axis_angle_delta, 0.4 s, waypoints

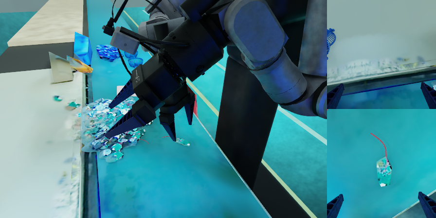R 232 79 54, -11 13 -98, -75 -66 0, 96. L 438 234 237, 80 -9 -59, -14 -99 -5, 103. Camera 445 614 481, -24 -82 -52, -96 28 0

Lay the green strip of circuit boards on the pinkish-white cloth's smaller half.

right position: -0.4 -0.6 -4.0; rotation: -0.16 -0.12 -0.98 0.8; gripper: 3.7
